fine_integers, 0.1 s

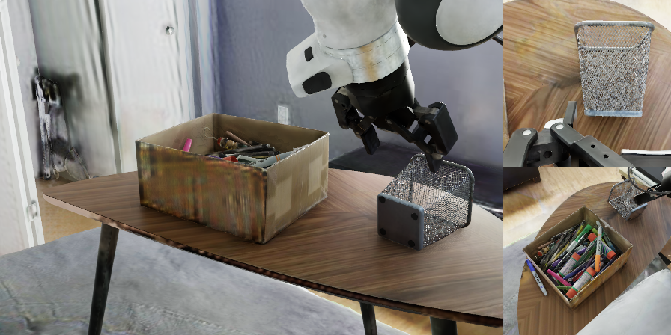R 426 73 129, -10 -55 -83, -98 19 -1, 87. Camera 179 780 381, 53 -78 -35, -83 -56 0
42557,7347,12853,16751,-20382,5276,8739

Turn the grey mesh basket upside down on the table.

43719,8587,8162,15260,-19093,6385,8781
